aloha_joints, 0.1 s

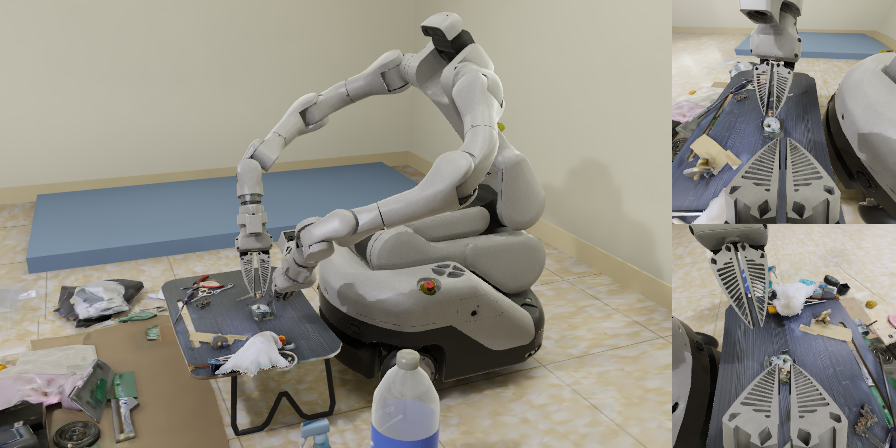R joints 11 -32 -84 -77 33 -34 40, 551 22 68, 9 51 -86, 98 -18 0, 18. L joints 6 52 63 -74 -25 3 -62, 513 120 91, 4 -68 -73, -100 -6 0, 10. Base. Camera 959 1651 872, -34 -88 -34, -93 36 0
[0.106, 0.908, 1.107, -1.288, -0.429, 0.049, -1.077, 0.08, 0.195, -0.564, -1.463, -1.342, 0.576, -0.592, 0.705, 0.15, 0.000, 0.000, 0.000]

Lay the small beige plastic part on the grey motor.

[0.106, 0.908, 1.107, -1.288, -0.429, 0.049, -1.077, 0.08, 0.190, -0.550, -1.465, -1.322, 0.573, -0.583, 0.704, 0.11, 0.000, 0.000, 0.000]
